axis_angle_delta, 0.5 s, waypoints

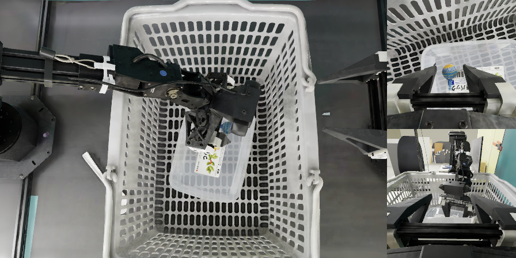R -4 -187 312, -1 100 9, 100 1 2, 66. L 8 -48 105, -14 -48 -87, -96 26 0, 49. Camera -163 -14 793, 24 6 -97, 3 -100 -5

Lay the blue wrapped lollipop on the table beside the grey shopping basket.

right position: 0.0 0.0 0.0; rotation: -0.60 -0.67 0.44 0.1
left position: 0.1 0.3 -0.9; rotation: 0.99 0.06 0.11 0.2; gripper: 4.9
